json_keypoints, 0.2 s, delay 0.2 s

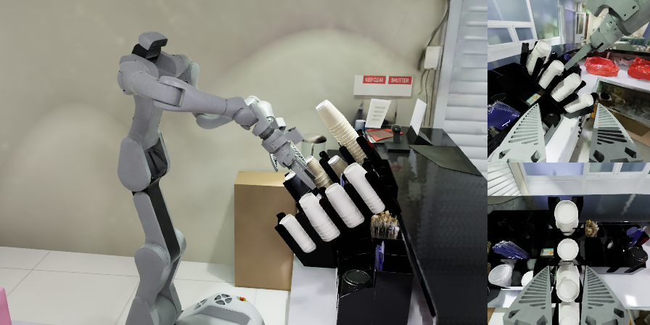R 552 -64 338, 67 18 -72, 23 -97 -2, 73. L 422 100 320, 60 -63 -50, -73 -69 -1, 119. Base. Camera 931 -1700 1018, -35 87 -34, 93 37 0
{"right": {"points": [472.1, -84.7, 424.6, 541.6, -18.5, 338.9, 563.3, -109.0, 337.1]}, "left": {"points": [349.9, 175.8, 379.9, 371.5, 52.8, 319.7, 472.3, 148.1, 321.0]}, "base": [0.0, 0.0, 0.000]}

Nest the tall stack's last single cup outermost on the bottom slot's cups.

{"right": {"points": [545.1, -65.8, 481.3, 618.7, 2.2, 400.1, 641.0, -89.7, 398.4]}, "left": {"points": [349.9, 175.6, 380.1, 370.9, 52.3, 319.7, 472.7, 148.5, 321.1]}, "base": [-0.1, -0.1, 0.000]}
